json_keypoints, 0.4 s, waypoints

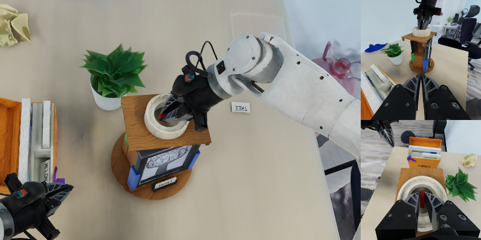R 486 3 267, -4 56 -83, 99 10 2, 8. L 334 218 230, 50 -71 -50, -82 -58 0, 0. Camera 11 193 1170, 45 -21 -87, -9 -98 19
{"right": {"points": [491.5, -64.4, 366.1, 472.5, 1.6, 266.7, 500.2, 4.5, 267.2]}, "left": {"points": [273.9, 302.7, 290.6, 325.4, 212.0, 230.4, 341.8, 223.5, 230.4]}}

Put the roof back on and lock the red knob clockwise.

{"right": {"points": [497.9, -64.0, 367.9, 475.0, -0.1, 268.5, 494.5, 4.2, 268.7]}, "left": {"points": [273.8, 302.9, 290.5, 325.3, 212.3, 230.3, 341.7, 223.8, 230.3]}}
